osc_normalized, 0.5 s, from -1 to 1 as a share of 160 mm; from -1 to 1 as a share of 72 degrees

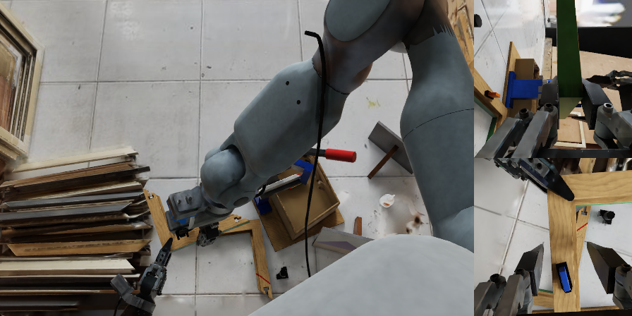R 346 -6 177, 5 28 -96, 99 -15 0, 47. L 356 52 158, 63 -78 -1, 0 -1 100, 20. Camera 105 27 1190, 32 -18 -93, -50 -87 0

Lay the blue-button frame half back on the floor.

[0.004, 0.018, -0.056, 0.000, 0.004, 0.005, 0.95, 0.000, 0.000, 0.000, 0.000, 0.000, 0.000, 1.00]
